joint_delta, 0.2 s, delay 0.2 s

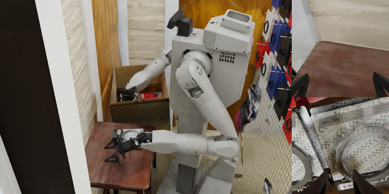R joints -52 -37 90 92 49 36 64, 477 -72 -103, 0 0 -100, -19 98 0, 35. L joints -39 3 28 -130 23 25 -10, 339 494 89, 82 44 -36, 48 -88 0, 89. Camera -284 1474 1233, 31 -76 -56, -93 -38 0

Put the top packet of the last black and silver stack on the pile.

R505500503499508499495501
